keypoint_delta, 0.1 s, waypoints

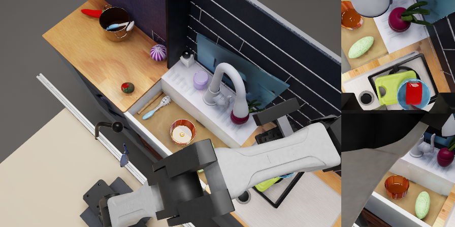R 262 647 96, -7 97 24, 92 -3 40, 40. Camera 762, 0 94 33, 100 0 0

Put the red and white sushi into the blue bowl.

R477477494511501503502498499
